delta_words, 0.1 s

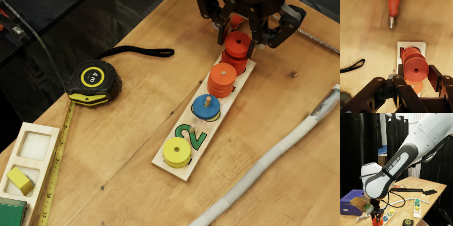R 93 489 364, -1 100 0, 87 0 -49, 36. Camera 568, 0 89 46, 100 0 0

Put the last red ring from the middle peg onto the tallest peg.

R down 11 tipaway 0 close 36
